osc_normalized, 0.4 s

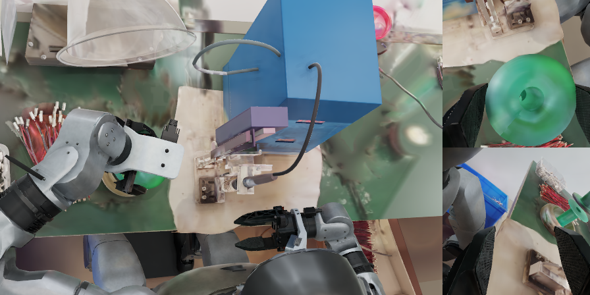R 88 -84 80, -4 97 -24, 79 18 58, 49. L 208 83 154, -17 -53 -83, -95 31 0, 69. Camera 143 191 852, 13 -31 -94, -7 -95 30

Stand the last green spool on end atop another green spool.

[0.000, 0.000, 0.000, 0.000, 0.000, 0.000, -0.21, 0.023, 0.021, -0.010, -0.004, 0.005, 0.000, 0.32]
